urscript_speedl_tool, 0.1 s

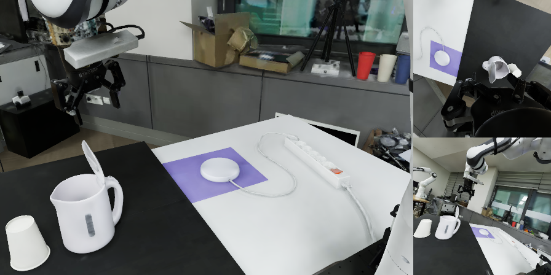R -236 289 679, 9 99 10, -69 13 -71, 88. Camera 650, 0 45 89, 100 0 0

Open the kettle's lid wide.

speedl(in_tool([0.041, -0.003, -0.016, 0.00, 0.02, 0.05]), a=5)
rq_move(0)
